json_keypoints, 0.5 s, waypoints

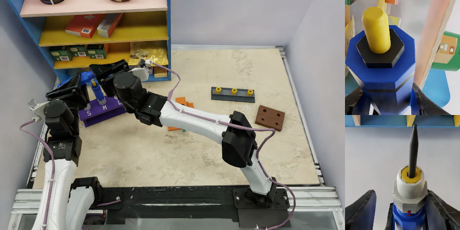R 338 259 330, 84 54 -10, -4 -13 -99, 45. L 315 321 313, 97 23 -10, 6 17 98, 34. Camera -165 22 949, 49 0 -87, -1 -100 0
{"right": {"points": [237.0, 194.5, 342.4, 338.8, 263.0, 362.6, 336.4, 254.7, 298.1]}, "left": {"points": [199.0, 292.6, 325.7, 316.7, 325.5, 339.9, 313.2, 316.2, 286.7]}}

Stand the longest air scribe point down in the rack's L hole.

{"right": {"points": [219.7, 141.5, 350.2, 318.4, 214.4, 370.2, 316.4, 205.8, 305.9]}, "left": {"points": [201.0, 286.2, 324.3, 318.1, 314.3, 322.1, 316.3, 313.0, 302.3]}}
